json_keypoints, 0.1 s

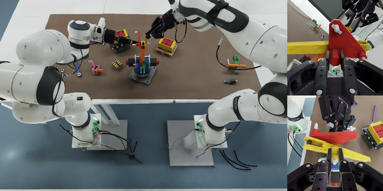R 343 -1 349, -5 75 -66, 100 4 -3, 15. L 339 68 296, -15 -97 -19, -71 -3 70, 23. Camera -294 6 982, 42 2 -91, 1 -100 -2
{"right": {"points": [348.7, -91.0, 429.1, 325.7, -2.1, 349.8, 360.8, -0.8, 348.9]}, "left": {"points": [357.2, 184.4, 319.2, 323.6, 67.5, 311.5, 354.0, 68.6, 281.4]}}

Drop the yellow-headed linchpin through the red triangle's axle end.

{"right": {"points": [344.2, -93.9, 430.0, 330.8, -3.8, 351.2, 350.8, -3.3, 351.0]}, "left": {"points": [357.1, 184.3, 319.1, 331.5, 67.6, 303.7, 346.1, 68.1, 289.3]}}
